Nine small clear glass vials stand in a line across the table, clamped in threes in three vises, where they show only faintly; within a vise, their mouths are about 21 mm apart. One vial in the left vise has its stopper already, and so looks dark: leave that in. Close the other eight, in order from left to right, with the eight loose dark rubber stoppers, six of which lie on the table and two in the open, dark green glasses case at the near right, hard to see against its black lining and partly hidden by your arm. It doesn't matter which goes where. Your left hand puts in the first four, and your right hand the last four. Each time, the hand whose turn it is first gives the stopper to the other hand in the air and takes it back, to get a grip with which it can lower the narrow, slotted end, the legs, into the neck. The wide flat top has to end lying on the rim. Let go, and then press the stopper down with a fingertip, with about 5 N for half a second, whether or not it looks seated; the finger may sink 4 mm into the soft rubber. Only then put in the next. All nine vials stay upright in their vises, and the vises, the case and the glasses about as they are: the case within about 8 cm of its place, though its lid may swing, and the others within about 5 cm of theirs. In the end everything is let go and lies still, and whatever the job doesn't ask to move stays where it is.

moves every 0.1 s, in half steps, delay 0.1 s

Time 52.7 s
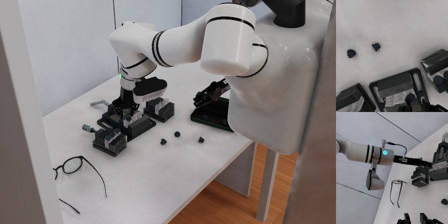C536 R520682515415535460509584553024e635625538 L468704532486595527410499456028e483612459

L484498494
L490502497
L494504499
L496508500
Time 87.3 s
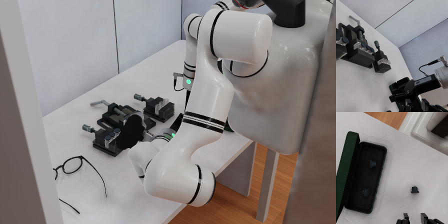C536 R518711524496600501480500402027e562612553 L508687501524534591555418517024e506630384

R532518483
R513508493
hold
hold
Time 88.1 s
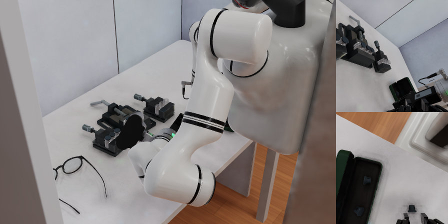C536 R524714520500600500481500402027e564615552 L508687501524534591555418517024e506630384

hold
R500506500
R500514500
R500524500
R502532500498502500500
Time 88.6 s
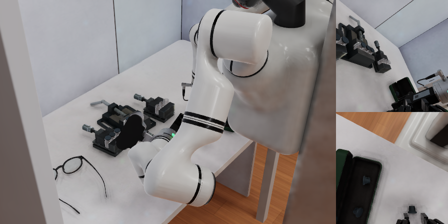C536 R524716520500600500481500402027e564616551 L508687501524534591555418517024e506630384

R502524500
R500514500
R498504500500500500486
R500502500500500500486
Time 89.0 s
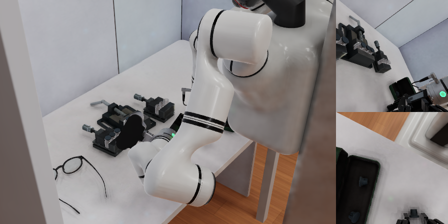C536 R524720520500600499480499402025e565618550 L508687501524534591555418517024e506630384

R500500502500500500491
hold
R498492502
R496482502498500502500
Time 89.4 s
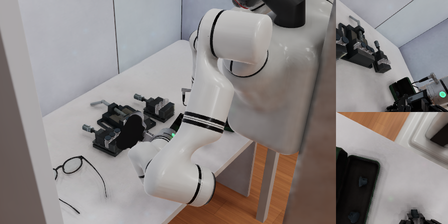C536 R525720520500600499480499402014e565618551 L508687501524534591555418517024e506630384

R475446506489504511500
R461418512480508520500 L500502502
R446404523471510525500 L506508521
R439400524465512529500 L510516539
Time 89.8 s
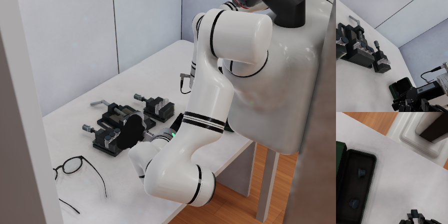C536 R519708520490599488479486403014e570614557 L509687502523534591555418517024e506630385

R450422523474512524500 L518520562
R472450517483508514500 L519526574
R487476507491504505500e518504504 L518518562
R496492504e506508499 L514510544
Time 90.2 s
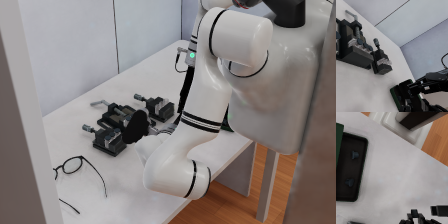C536 R510694523475593472477467408014e580609564 L511692514523534591555418517024e505635393

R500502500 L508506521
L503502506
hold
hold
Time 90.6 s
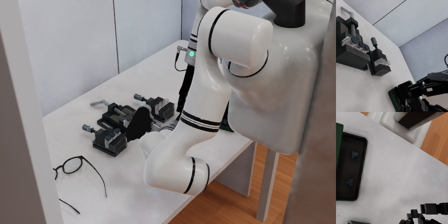C536 R510694523475593472477466409014e580610563 L513692518524534591554418516024e505637397

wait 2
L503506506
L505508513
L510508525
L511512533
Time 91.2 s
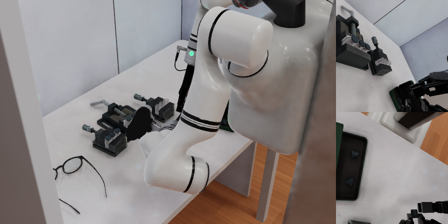C536 R509694523475593472476466409014e580610563 L513694519523534591555418517024e505638399

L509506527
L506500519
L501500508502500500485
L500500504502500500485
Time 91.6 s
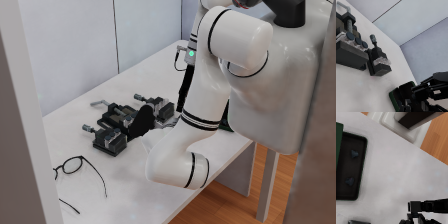C536 R509694523475593472476466409014e580610563 L515695524524534591555418516022e506640403

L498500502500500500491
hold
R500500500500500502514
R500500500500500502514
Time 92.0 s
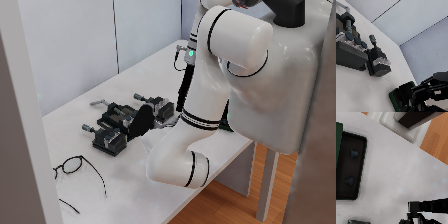C536 R509694523475593472477466409016e580610563 L514696524524534591555418516010e506640403

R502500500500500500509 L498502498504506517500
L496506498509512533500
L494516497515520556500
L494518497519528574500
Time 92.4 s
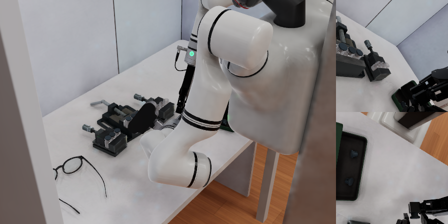C536 R509694523474593472477466409027e581610563 L513697523524534591571430508010e507641404

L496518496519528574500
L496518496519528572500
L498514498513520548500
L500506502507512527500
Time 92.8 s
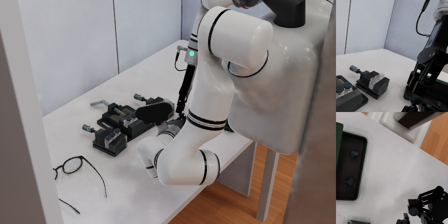C536 R509693523474593472477466409027e581610563 L512700522524534591596478483010e511642406

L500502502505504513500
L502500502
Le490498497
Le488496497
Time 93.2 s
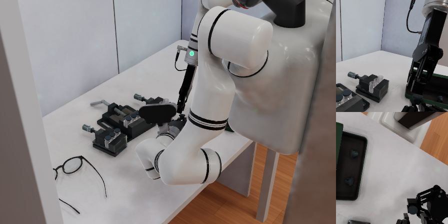C536 R509693523474593472477466409027e581610563 L512701523524534591597487480010e512643408

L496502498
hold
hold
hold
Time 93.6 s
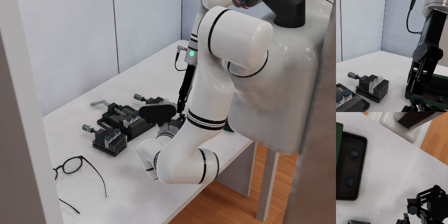C536 R509693523474593472477466409027e581610563 L512701522524534591597487480010e511642407

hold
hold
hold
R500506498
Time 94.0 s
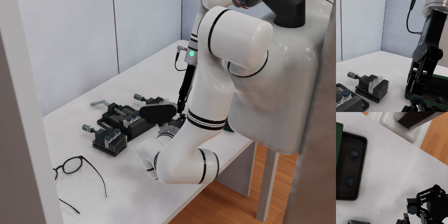C536 R509693523474593472477466409027e581611563 L512701523524534591597486480010e511642407

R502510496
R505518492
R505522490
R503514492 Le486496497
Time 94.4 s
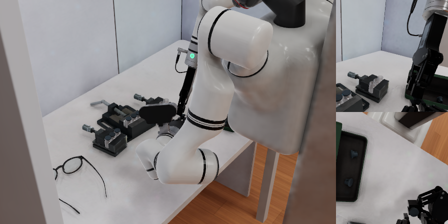C536 R510696522474593472477466409027e581611563 L512701522524534591597486480010e510642407

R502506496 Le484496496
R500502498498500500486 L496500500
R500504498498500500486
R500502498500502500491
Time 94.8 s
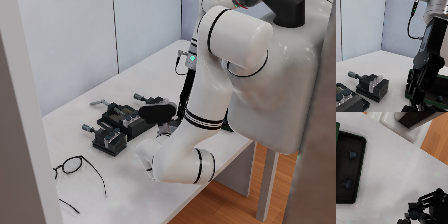C536 R510697522474592472477466409019e581612562 L512701522524534591597487480010e509642407

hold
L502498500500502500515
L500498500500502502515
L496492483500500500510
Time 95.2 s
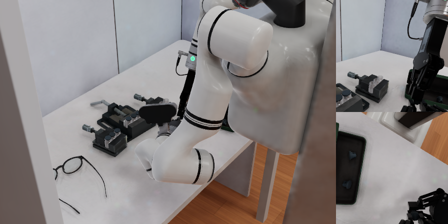C536 R510697522474593472477466409015e581612562 L512701522524534591597487479019e508642406

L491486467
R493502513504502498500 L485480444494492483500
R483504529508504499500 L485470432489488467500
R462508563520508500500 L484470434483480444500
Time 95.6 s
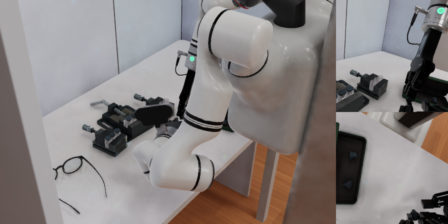C536 R509697523474593474475467409015e580612562 L511696515524533591596477483024e507639399

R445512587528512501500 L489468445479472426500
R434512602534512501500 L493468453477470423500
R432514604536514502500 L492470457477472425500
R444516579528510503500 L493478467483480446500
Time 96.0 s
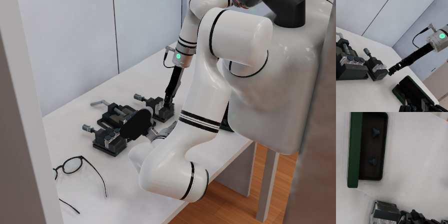C536 R499700542473596496466486407015e572610560 L509689505524533591570429507024e503632388

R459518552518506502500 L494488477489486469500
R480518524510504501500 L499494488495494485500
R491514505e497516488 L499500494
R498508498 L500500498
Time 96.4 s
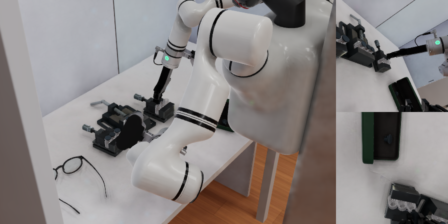C536 R492704552472596508462497408015e565610556 L509686501524534591553417517024e501627384

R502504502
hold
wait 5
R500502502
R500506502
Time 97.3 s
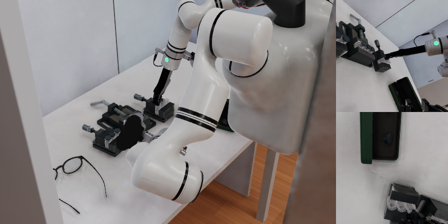C536 R492705552472596509462497408015e565612555 L509687501524534591553417517024e501627383

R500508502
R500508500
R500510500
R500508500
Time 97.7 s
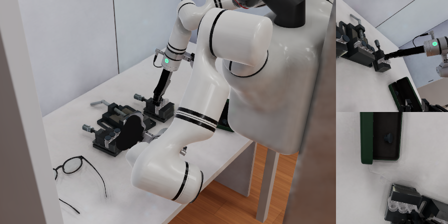C536 R492706552472596509462497408015e565612555 L509687501524534591553417517024e501627383

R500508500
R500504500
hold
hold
